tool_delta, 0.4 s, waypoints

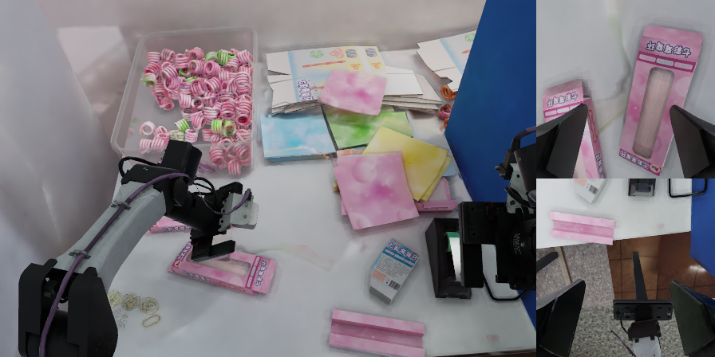R 265 552 254, 2 88 47, 100 1 -7, 87. L -135 760 450, 62 78 6, -10 16 -98, 86. Camera 855, -6 79 61, 100 7 0

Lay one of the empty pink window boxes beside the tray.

R500500500 L482518496484502511501
